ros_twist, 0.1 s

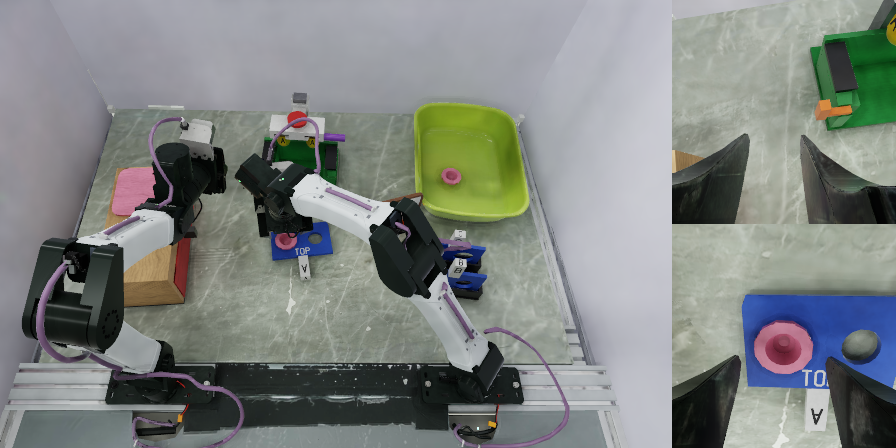R 331 82 53, 39 8 -92, 16 -99 -2, 66. L 438 234 149, 92 -18 -35, -19 -98 0, 41. Camera -178 0 946, 51 -3 -86, -1 -100 4

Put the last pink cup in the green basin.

right_twist: {linear: {x: 0.001, y: -0.003, z: -0.024}, angular: {x: -0.02, y: 0.02, z: -0.01}}
right_gripper: {position: 0.066}
left_twist: {linear: {x: 0.000, y: 0.000, z: 0.000}, angular: {x: 0.00, y: 0.00, z: 0.00}}
left_gripper: {position: 0.040}
